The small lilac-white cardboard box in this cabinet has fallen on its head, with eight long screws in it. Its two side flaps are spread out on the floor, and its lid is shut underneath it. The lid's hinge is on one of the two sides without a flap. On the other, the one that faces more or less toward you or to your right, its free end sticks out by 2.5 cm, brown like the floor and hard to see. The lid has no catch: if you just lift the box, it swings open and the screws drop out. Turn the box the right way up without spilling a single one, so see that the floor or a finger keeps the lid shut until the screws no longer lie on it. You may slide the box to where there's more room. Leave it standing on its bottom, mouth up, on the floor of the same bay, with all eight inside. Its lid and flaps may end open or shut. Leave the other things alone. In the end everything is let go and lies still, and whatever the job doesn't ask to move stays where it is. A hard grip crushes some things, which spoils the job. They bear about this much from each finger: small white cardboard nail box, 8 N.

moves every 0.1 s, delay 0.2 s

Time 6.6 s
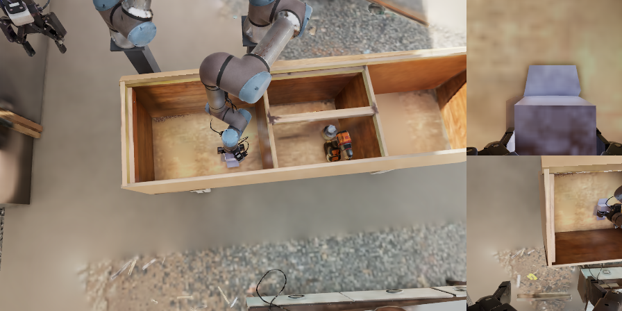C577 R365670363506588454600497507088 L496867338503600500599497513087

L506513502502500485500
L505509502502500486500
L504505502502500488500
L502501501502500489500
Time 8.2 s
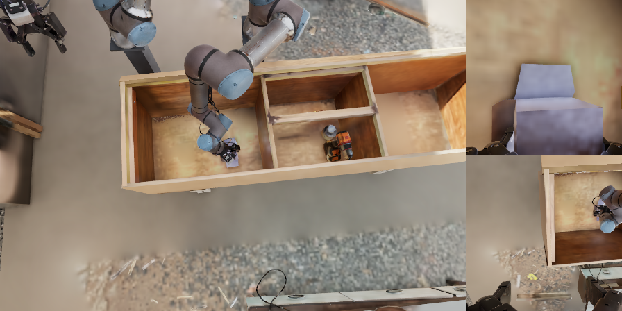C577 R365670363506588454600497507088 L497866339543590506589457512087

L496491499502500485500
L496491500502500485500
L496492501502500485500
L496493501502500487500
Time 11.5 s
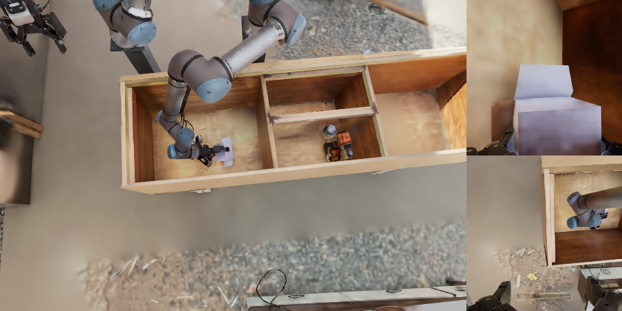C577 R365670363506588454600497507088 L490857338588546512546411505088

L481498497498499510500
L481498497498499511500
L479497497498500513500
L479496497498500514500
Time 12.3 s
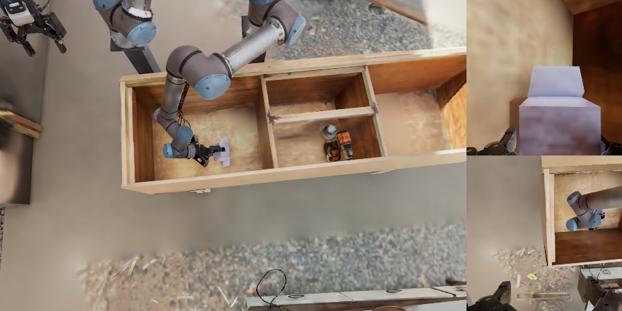C577 R365670363506588454600497507088 L482856337580559511559419508088

L479492496498500513500
L479493496498500513500
L479493496498500513500
L479494496498500513500
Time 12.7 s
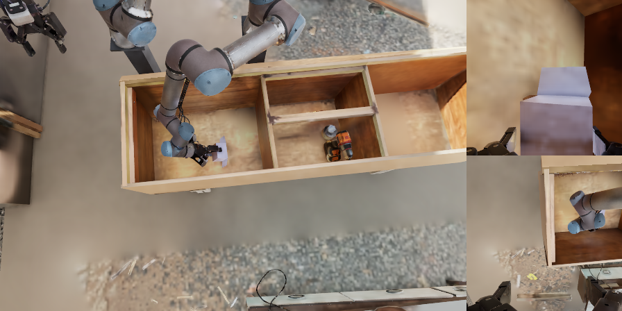C577 R365670363506588454600497507088 L477854336572569510568427509088

L479494496498500513500
L484495496499500510500
L485496497499500509500
L487496497499500508500
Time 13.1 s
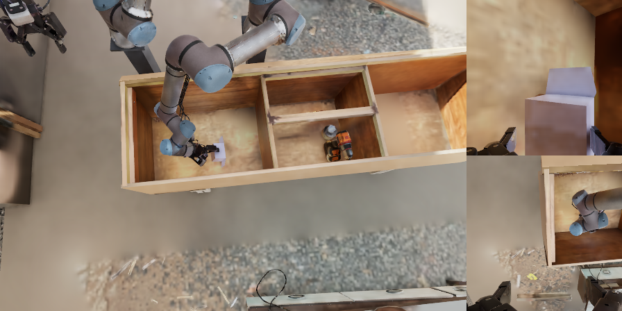C577 R365670363506588454600497507088 L472854335565576509575435510088

L487496497499500508500
L487496496499500508500
L487497496499499507500
L488497496499499507500
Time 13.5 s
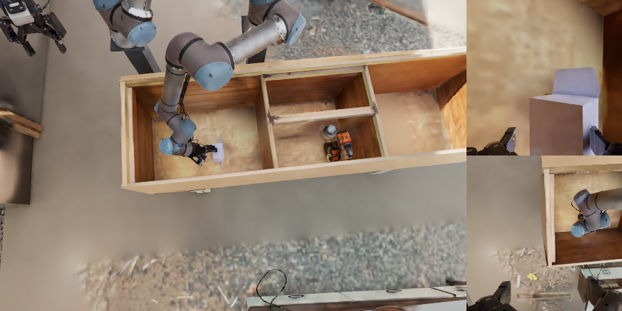C577 R365670363506588454600497507088 L469853335560580508579440510088

L490497497499499506500
L491497497499500506500
L492497497499500505500
L492497497499500505500
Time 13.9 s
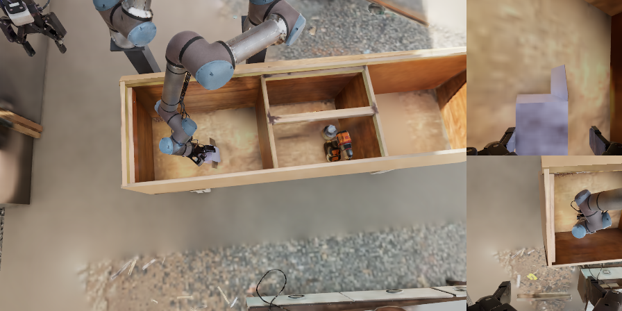C577 R365670363506588454600497507088 L466853335555583508582444511088

L492498497499500504500
L493498497499500504500
L494498498499500503500
L494498498500500503500
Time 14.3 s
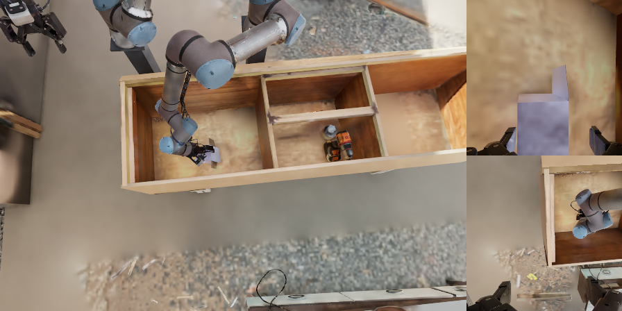C577 R365670363506588454600497507088 L465853334552585507584447512088

L495498498
L495498498500500503500
L495497498500500503500
L494497497499500503500
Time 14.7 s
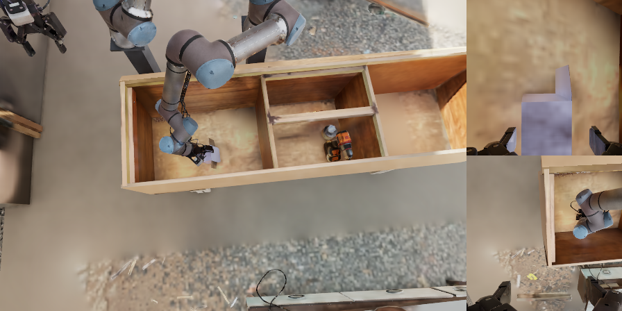C577 R365670363506588454600497507088 L464853334551586507585449512088

L495497498499500503500
L495498497
L495498498499500503500
L495498498
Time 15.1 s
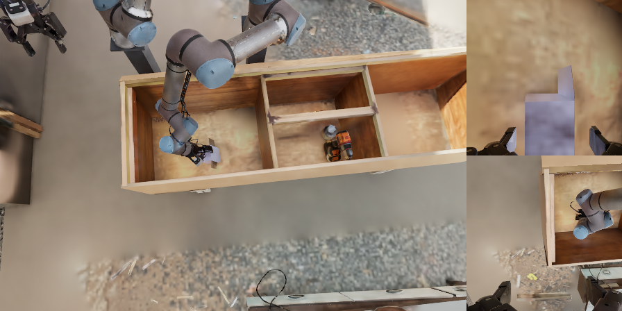C577 R365670363506588454600497507088 L462853334549587507586451512088

L495498498
L496497498
L497497498
L498497498
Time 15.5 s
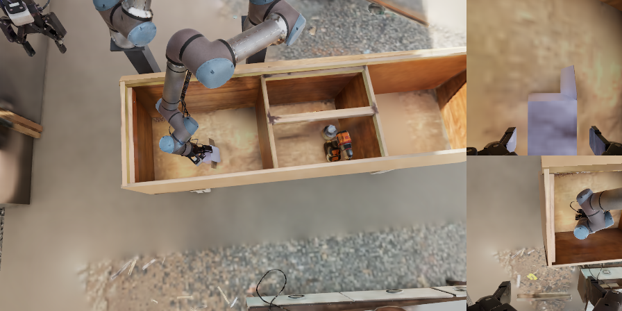C577 R365670363506588454600497507088 L462853334548588506587452512088

L498497498
L498498498
L498498498
L499498499
L499499499
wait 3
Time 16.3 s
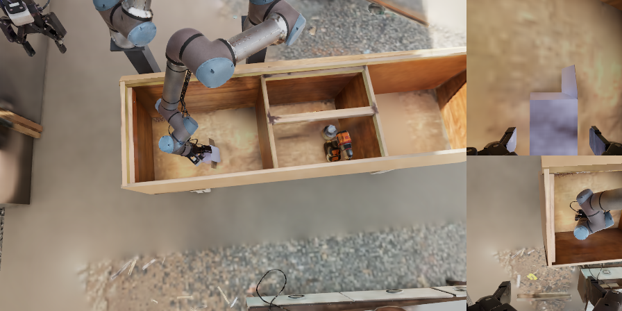C577 R365670363506588454600497507088 L461853334547588506587452512088

hold
L501502500500500503500
L501504500500500505500
L503509501500500506500
L505513502499500507500
L504515502499500508500
L503518502499500508500
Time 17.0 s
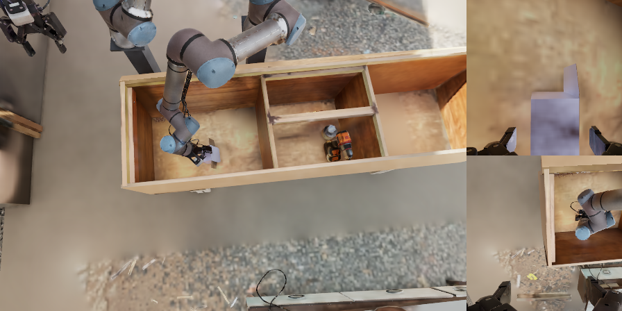C577 R365670363506588454600497507088 L461854333543590506589456512088

L499515502499500508500
L494512501499500508500
L489506500500500506500
L485501500500500504500
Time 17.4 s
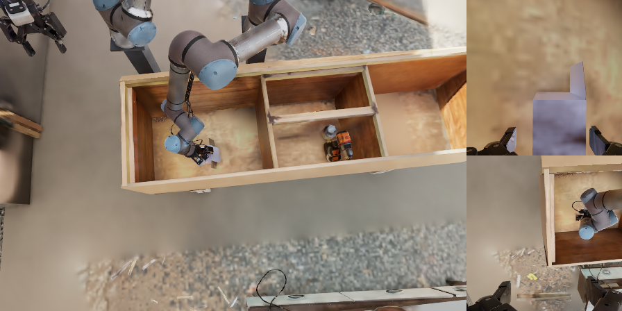C577 R365670363506588454600497507088 L461857333537593505592463513088

L482499499
L479497499
L478498499
L477498499
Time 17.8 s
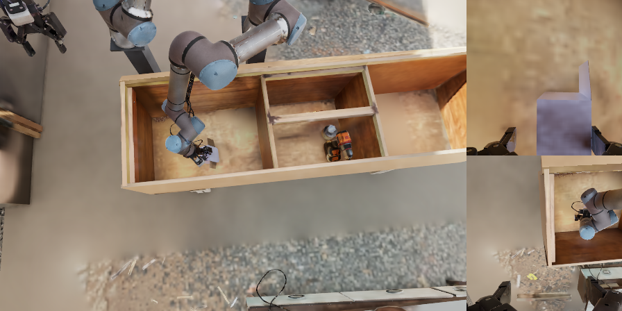C577 R365670363506588454600497507088 L457857332533594504593466513088

L477500499
L477501499
L477503499
L477505499
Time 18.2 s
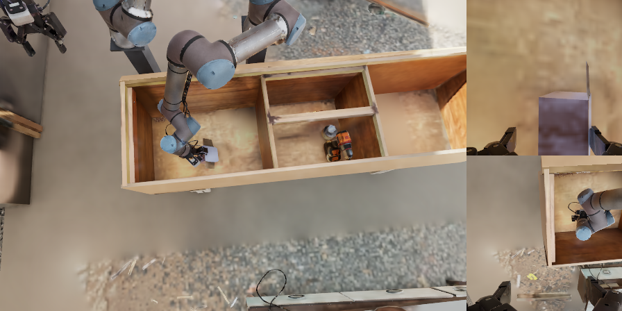C577 R365670363506588454600497507088 L451856332533594504593467513088

L477507499
L477508499
L483507500
L483508500
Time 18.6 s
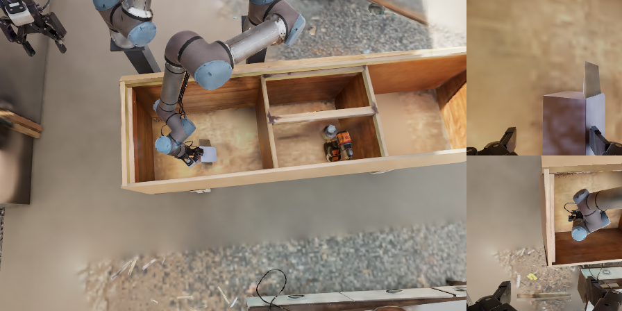C577 R365670363506588454600497507088 L445857331533594504593467513088

L483509500
L487508500
L489504500
L492499501
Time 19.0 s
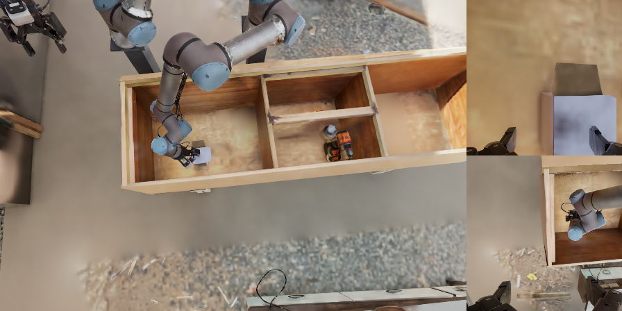C577 R365670363506588454600497507088 L441858330533594504593467513088

L495493501
L498487502
L500482502
L501478501
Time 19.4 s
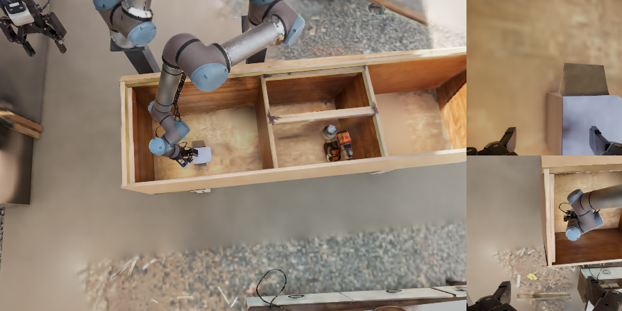C577 R365670363506588454600497507088 L439858330533594505593466513088

L503477502
L503482502
L504482502
L504481502
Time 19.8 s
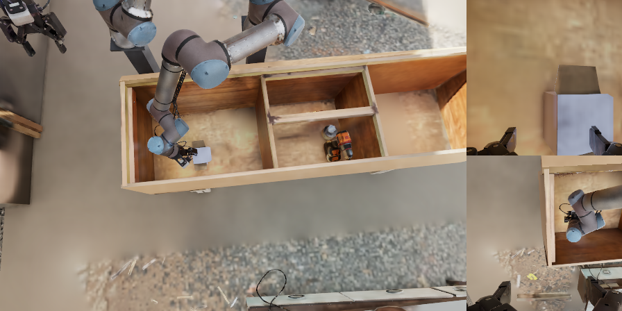C577 R365670363506588454600497507088 L439853330533594504593466513088

L505479502
L505477502
L505481501
L504487501
